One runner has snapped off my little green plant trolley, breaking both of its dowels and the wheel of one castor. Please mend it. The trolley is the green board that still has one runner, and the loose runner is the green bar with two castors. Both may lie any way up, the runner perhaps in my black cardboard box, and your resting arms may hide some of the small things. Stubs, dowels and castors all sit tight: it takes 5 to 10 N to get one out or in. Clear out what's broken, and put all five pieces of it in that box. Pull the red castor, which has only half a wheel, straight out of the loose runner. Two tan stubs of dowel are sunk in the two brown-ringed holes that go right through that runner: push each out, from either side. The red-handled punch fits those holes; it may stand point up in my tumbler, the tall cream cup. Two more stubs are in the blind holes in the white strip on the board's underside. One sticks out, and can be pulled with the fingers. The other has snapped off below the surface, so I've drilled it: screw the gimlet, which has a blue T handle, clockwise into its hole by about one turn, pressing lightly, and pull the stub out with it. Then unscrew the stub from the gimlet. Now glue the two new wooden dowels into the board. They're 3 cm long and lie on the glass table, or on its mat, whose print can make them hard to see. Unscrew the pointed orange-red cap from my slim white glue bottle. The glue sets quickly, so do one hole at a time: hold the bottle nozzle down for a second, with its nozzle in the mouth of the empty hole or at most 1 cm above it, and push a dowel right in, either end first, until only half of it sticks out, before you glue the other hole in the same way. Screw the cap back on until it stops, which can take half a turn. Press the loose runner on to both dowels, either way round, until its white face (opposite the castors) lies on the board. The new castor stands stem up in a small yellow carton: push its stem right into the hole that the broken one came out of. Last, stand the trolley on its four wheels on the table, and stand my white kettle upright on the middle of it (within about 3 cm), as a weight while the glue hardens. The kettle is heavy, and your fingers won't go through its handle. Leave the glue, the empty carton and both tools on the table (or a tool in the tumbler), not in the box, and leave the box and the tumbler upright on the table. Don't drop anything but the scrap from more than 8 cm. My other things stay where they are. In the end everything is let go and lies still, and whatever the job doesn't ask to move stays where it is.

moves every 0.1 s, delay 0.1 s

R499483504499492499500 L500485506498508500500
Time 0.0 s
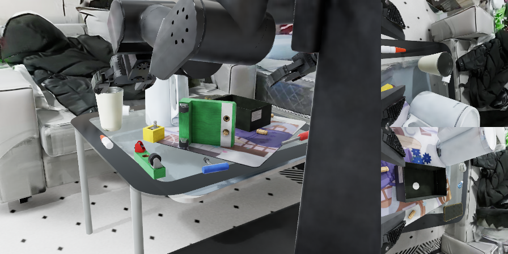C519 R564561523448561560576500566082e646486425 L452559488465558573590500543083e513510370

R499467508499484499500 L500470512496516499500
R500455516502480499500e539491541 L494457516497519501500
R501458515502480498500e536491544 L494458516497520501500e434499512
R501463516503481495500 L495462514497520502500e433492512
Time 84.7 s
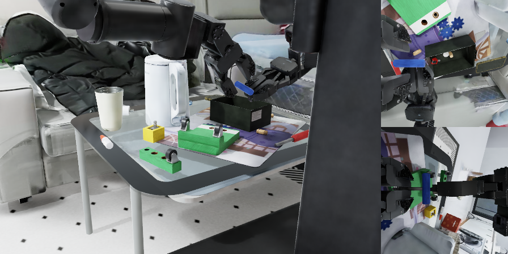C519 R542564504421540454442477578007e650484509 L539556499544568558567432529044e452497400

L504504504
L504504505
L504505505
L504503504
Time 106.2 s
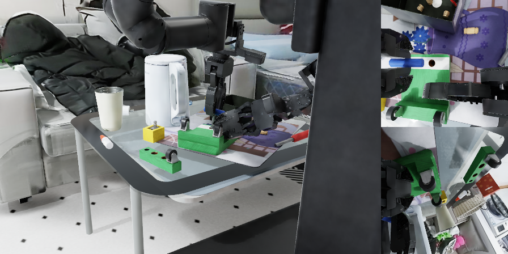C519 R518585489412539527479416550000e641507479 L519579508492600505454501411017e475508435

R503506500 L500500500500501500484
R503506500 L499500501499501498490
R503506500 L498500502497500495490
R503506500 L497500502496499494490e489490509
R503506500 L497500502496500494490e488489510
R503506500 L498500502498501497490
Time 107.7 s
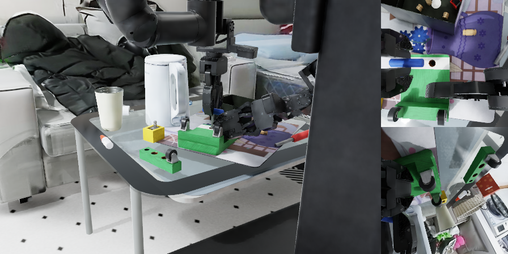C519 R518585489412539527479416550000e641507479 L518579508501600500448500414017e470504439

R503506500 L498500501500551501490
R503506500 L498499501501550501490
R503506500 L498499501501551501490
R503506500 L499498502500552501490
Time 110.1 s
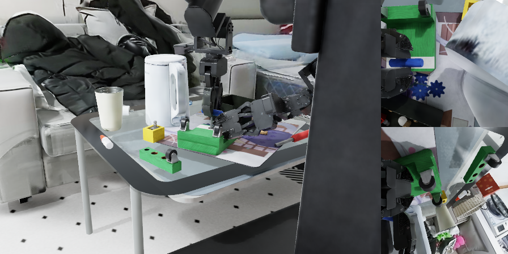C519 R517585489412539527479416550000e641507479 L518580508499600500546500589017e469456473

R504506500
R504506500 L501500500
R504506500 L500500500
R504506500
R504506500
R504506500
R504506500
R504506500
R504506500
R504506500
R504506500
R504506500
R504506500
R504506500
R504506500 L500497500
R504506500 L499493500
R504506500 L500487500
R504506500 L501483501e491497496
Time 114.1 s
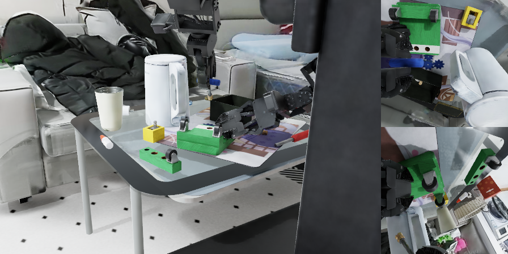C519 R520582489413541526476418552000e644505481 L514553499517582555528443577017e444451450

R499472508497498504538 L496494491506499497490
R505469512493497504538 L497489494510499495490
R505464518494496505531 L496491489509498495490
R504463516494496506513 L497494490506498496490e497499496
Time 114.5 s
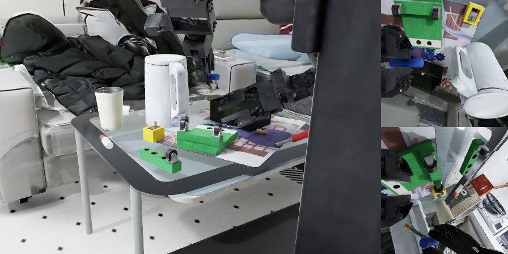C519 R522573492411540520477421557029e650499486 L513549497520575563524434571017e441451446

R504464516493496506500 L498496492505499497490e501496502
R504466516494496505500 L499495495504500498490
R500475511497497504500 L500498496
R500479509498498504500 L500497497502499499490
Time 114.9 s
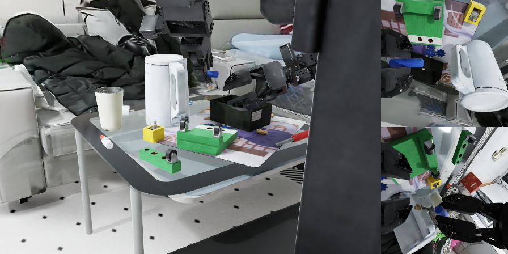C519 R525562497408537511478426563037e655489495 L513547495522570568520428567017e440451445

R501481507497498504500 L500496498503499499490
R501481510498498503500 L500498497503500499490e502497503
R499483508498498503500 L499498498e502495505
R499485506498499503500 L500499498501500499490
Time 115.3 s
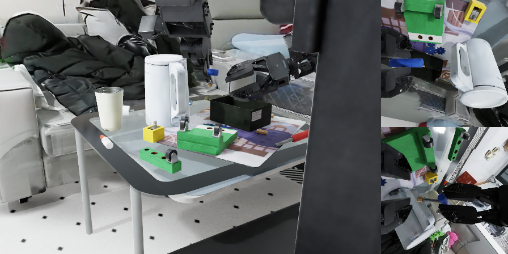C519 R527556500407535507478428566037e657484499 L512546494522567571519426564017e440451444

R499488505
R499488504499499502500 L500499498501500499490
R499488503498498502500 L500499498
R499489505 L500499498502500499490
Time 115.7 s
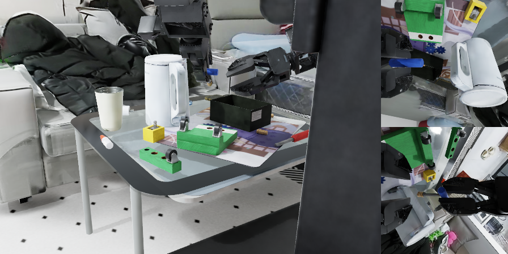C519 R527553501406534505478430568037e658481501 L512545494523566572518425563017e439451444

R498490505500499502500 L500498499e502498504
R497492502 L500500498e502497505
R497495501
R498496501
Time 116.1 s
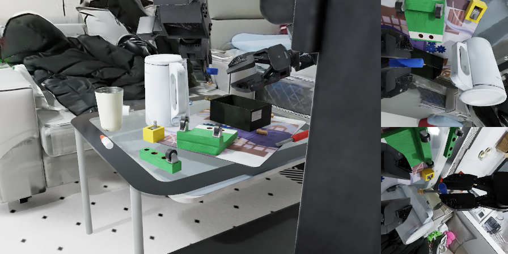C519 R528551502406534503477431568037e658480502 L512545493523564573517424562017e440450444

R498496501
R498496501
R498496501
R498497501
R499498501
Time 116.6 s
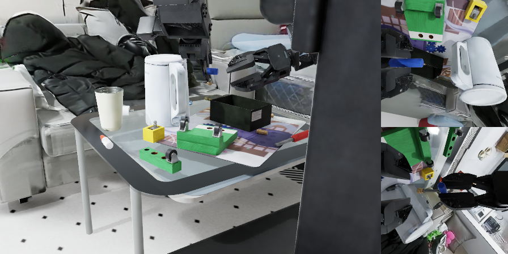C519 R527551502406533503478430568037e658479503 L512545493523564573517423562017e440450445

hold
Re501502496
Re501502496
hold
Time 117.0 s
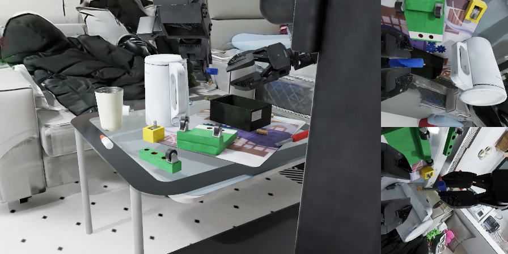C519 R527550503406533503478430568037e658480502 L512545493523564573517423562017e440450445

hold
hold
R488505500499497502500
R479507501498495503500
R481507505499496502500
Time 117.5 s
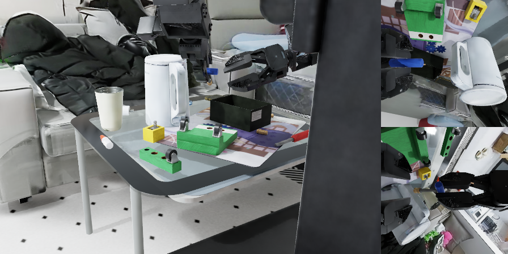C519 R524551502405531500477431568037e657483501 L512545493523564573517423562017e440450445

R485506504499497502500
R486505502499497502500
R488505503
R490504503500498501500
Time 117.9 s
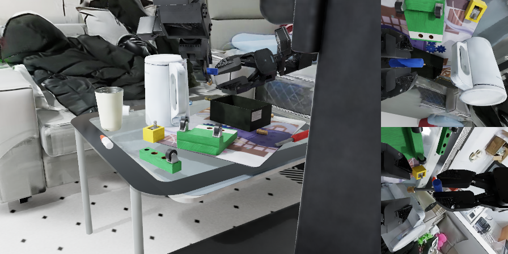C519 R517552502404528495476431568037e652490501 L512545493523564573517423562017e440450445

R492503501
R494504501
R494504500
R493504500
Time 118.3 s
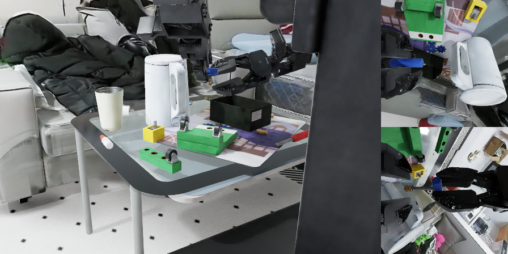C519 R514553503404527493476431568037e649493501 L512545493523564573517423562017e440450445

R494503501
R497502501
R500502501
R501502500500500500463
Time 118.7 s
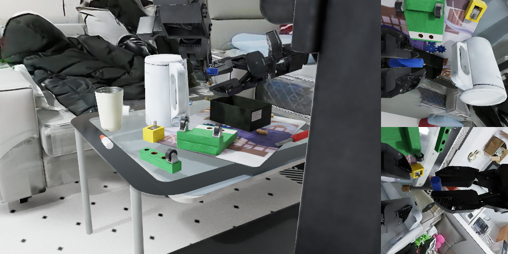C519 R512554503404527493476431568037e648494500 L512545493523564573517423562017e440450445

R501502500500500500463
R500501500500500500472
R500500500500500500486
R500500500500500500486
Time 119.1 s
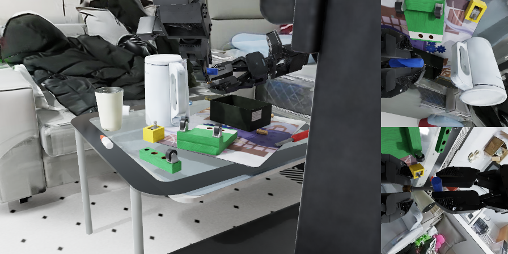C519 R512554503404527493475431568014e648494500 L512545493523564573517423562017e438453440

R500500500500500500486
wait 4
L500500500497485484490
L500499500494471468490
L500498500492464461490
L500498501492463461490
L499498502493463461490
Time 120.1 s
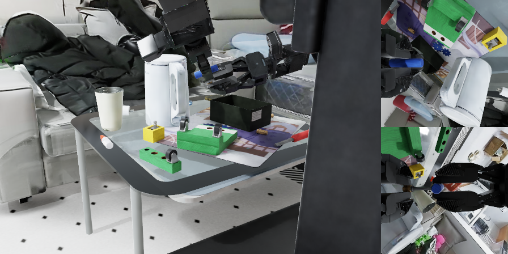C519 R512554503404527493476431568014e648494500 L512545493520561577452438562017e434463421

L499498501493464462490
L498498501493464462490
L498498502493464462490
L497498501493464462490
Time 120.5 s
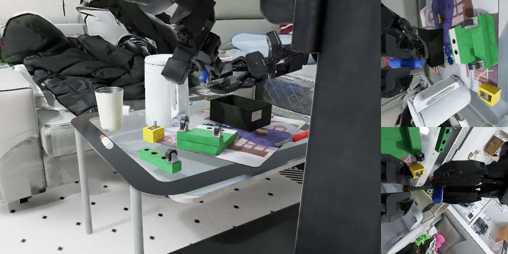C519 R512554503404527493476431568014e647494500 L513545493514560579408478532017e435472406

L496499501493464462490
L496500500493464463490
L496500500492464463490
L496501500492464463490
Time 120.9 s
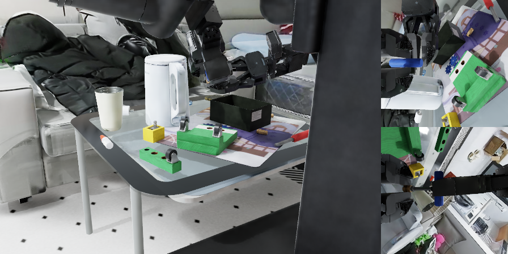C519 R512554503404527493476431568014e647495500 L513544493507562578408534482017e439480399

L496501500492464463490e520529487
L496501499492464462490e523530487
L497501499492464462490
L499501499492465463490
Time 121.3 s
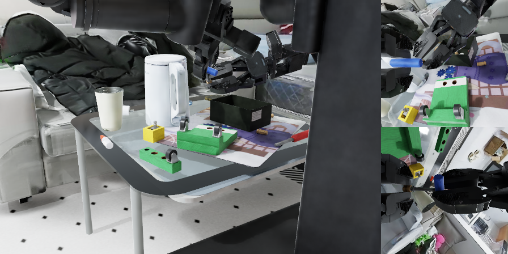C519 R512554503404527493476431568014e647495500 L512544493503567574458568440017e447491396

L500500499493466464490
L500500499494468466490
L501499499494471469490
L500498499494472470490e537523478
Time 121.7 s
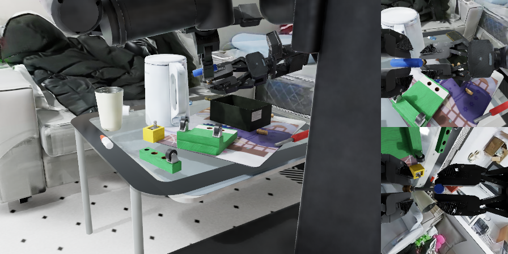C519 R512555503404527493475431568014e648494500 L511545492504573569526566429017e458501394

L500498500495472470490e547524469
L499498500495471469490
L499497500494469468490
L499497500494466465490
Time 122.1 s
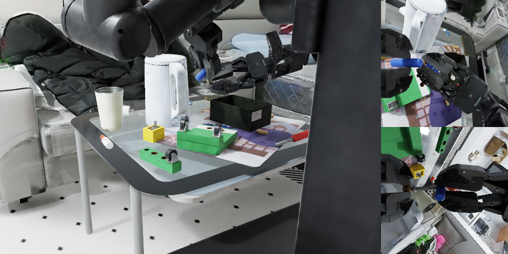C519 R512555503404527493475431568014e648494500 L512545492510575565575537446017e477510385

L498497500494464463490e598515485
L497497497496478477490
L496496496499493493490
Re500500500 L497497497e498499498
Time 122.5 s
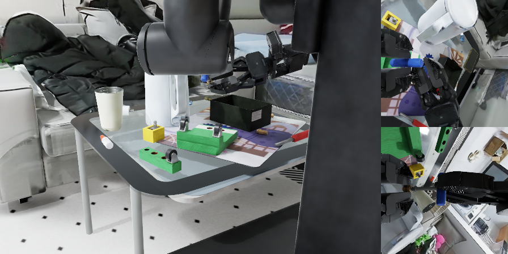C519 R512554503404527493475431568014e648494500 L512544491515574565597501476017e504516381

Re500500500 L498498499e496499499
L498497497
Re500500500 L498497497e495499498
L498496496
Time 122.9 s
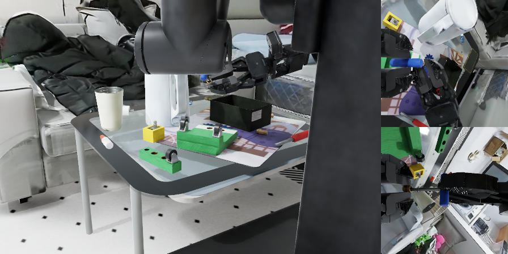C519 R512554503404527493475431568014e648494500 L511543490515574565597501477017e503515381

L499497497
hold
hold
hold
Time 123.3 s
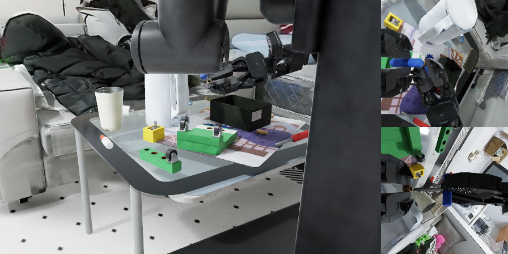C519 R512554503404527493475431568014e648494500 L511542490515574565597501476017e501515379

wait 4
L485503498501502499490
L471506496502504498490
L473509494
R508496512497500496490 L475514500500501500490
R516493523495500491490 L477519508502504499490e507498496
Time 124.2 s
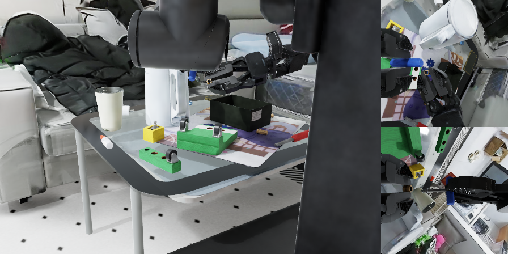C519 R513554503404528492474432569014e648493501 L504544489519572566596500472017e501512374

R520489532497501489490 L468523509502503499490e504500499
R512490521499501493490 L477517505
R512495520498500494490 L476516506501501499490
R517501524496500491490 L476517510502504498490
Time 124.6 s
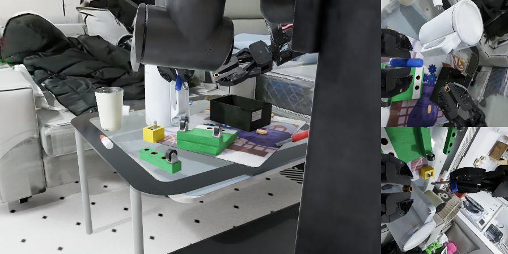C519 R519552512409540491467440573014e652485506 L494551492523570567595500467017e501512373

R520502533497501489490 L469522510502503499490
R514500523498501493490 L477515508
R512507521498501494490 L477515507501502499490e482500505
R516517522497501491490 L475517509503504498490e477500508
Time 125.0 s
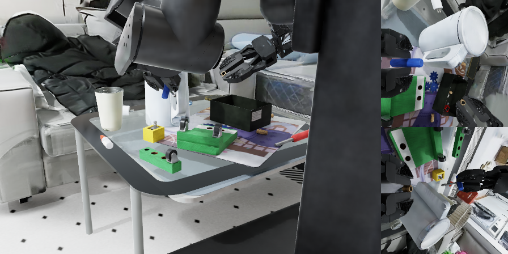C519 R525554521415551488460450577014e653480510 L485558496529567568593498462017e497513376

R518521530498502490490 L466522510503504499490
R513513522499502494490 L477515507
R511517520498502494490 L478514507501502499490
R512524518497501493490 L476517510503504499490
